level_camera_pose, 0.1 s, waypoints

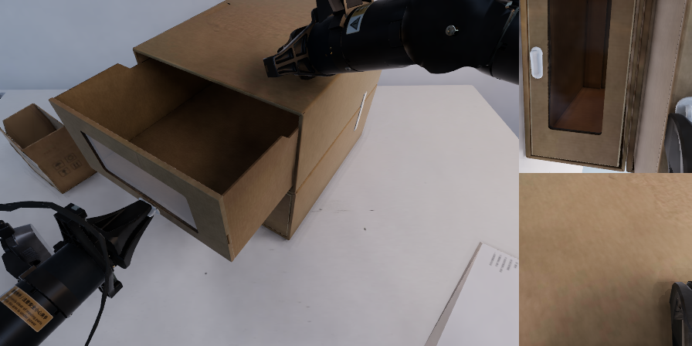R 33 193 372, -49 49 72, 83 0 56, 0. L -157 318 209, 47 15 87, 6 -99 14, 7. Camera 485, -1 76 66, 100 2 0
R508548343451549572583500556000 L461579302547515587506401514007

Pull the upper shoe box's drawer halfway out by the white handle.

R508550343452552571583500556000 L461579300547515587507401514000
